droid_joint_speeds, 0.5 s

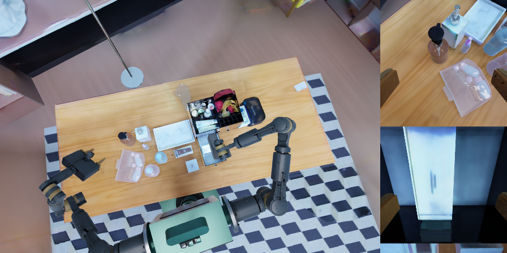R joints 14 67 137 119 84 -51 4, 331 -256 121, 0 0 -100, -100 4 0, 72. L joints -142 -60 106 -123 -74 109 -6, 472 353 341, 36 -53 -77, -82 -57 0, 72. Camera 227 -75 1475, 21 -7 -98, -31 -95 0

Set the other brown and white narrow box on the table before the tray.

[-0.04, -0.01, 0.02, -0.09, 0.03, -0.01, -0.09, 0.00, 0.00, 0.00, 0.00, 0.00, 0.00, 0.00, 0.00, 0.00]
